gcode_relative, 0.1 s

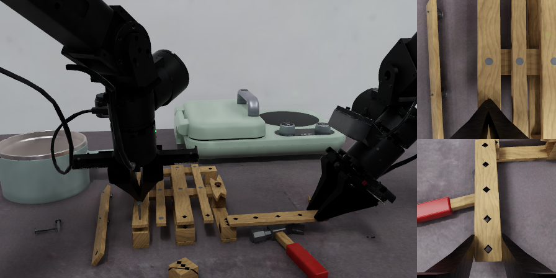R 276 -171 37, -1 67 -74, 100 -2 -3, 25. L 332 87 51, 39 -1 -92, 0 -100 1, 0. Camera -227 59 315, 94 -13 -30, -13 -99 0

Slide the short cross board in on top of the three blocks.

T1 G91 G1 X-0.3 Y-0.2 Z0.2 A0.1 B-0.1 C0.0 S15.0
T2 G91 G1 X-1.4 Y0.5 Z-1.3
